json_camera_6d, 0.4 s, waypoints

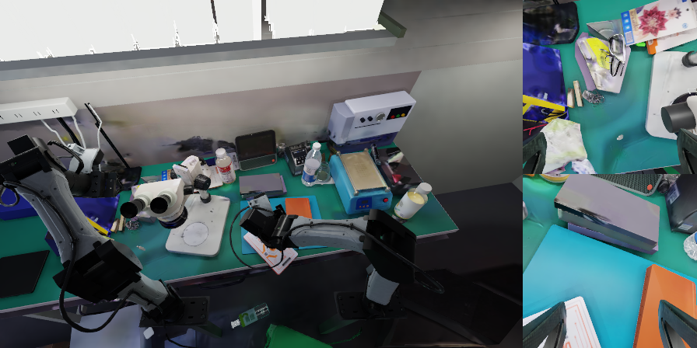R 24 142 837, -5 -21 98, 89 -45 -6, 71. L -459 40 678, -2 16 99, 100 -3 2, 98. Camera 862, -2 -62 -78
{"right": {"position": [0.024, 0.142, 0.837], "rotation": [-0.452, -0.868, -0.208, 0.891, -0.451, -0.056], "gripper": 0.071}, "left": {"position": [-0.459, 0.040, 0.678], "rotation": [-0.036, -0.986, 0.160, 0.999, -0.033, 0.023], "gripper": 0.098}}

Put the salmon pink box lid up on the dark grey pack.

{"right": {"position": [0.048, 0.195, 0.779], "rotation": [-0.809, -0.571, -0.142, 0.588, -0.782, -0.206], "gripper": 0.059}, "left": {"position": [-0.459, 0.040, 0.677], "rotation": [-0.036, -0.986, 0.160, 0.999, -0.033, 0.022], "gripper": 0.098}}
